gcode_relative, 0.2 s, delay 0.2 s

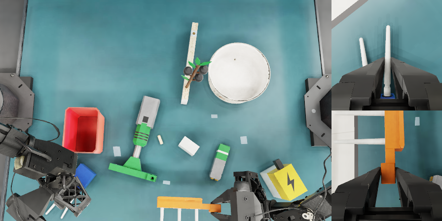R -242 -109 91, -7 71 -70, 99 -4 -15, 18. L -228 280 18, -39 34 -85, 63 78 3, 5. Camera -158 7 791, 20 0 -98, 1 -100 0

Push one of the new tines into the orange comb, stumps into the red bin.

T1 G91 G1 X13.8 Y23.2 Z11.2 A0.0 B3.6 C3.5 S4.1
T2 G91 G1 X0.2 Y-0.7 Z1.2 A0.0 B0.0 C0.0 S0.0
